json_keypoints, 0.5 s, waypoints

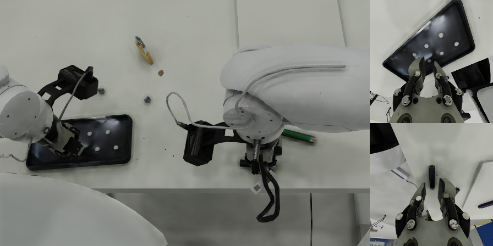R 357 -160 22, 0 0 -100, 100 -4 0, 29. L 367 186 25, 16 -8 -98, -47 -88 0, 18. Camera 3 -215 860, 44 21 -87, 12 -98 -17
{"right": {"points": [356.5, -160.5, 142.4, 332.0, -159.5, 22.3, 381.3, -161.4, 22.4]}, "left": {"points": [347.5, 195.1, 143.5, 357.7, 168.7, 25.4, 375.5, 202.4, 25.5]}}

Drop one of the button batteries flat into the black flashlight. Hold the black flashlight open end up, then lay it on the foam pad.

{"right": {"points": [356.0, -160.4, 132.9, 333.0, -159.6, 12.9, 379.1, -161.4, 12.9]}, "left": {"points": [347.9, 195.6, 133.0, 358.8, 170.5, 14.9, 375.2, 201.8, 15.0]}}
